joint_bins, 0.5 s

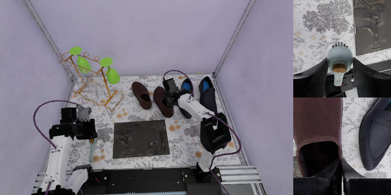R joints 23 104 81 -36 15 6, 410 -174 128, 57 -4 -82, 18 -97 17, 3. L joints 8 58 54 -62 18 6, 197 285 156, 43 -23 -87, -9 -97 21, 43. Camera -123 -7 973, 56 -1 -83, -2 -100 0

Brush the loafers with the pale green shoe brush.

128 126 128 129 128 128 0 128 128 128 128 128 128 0
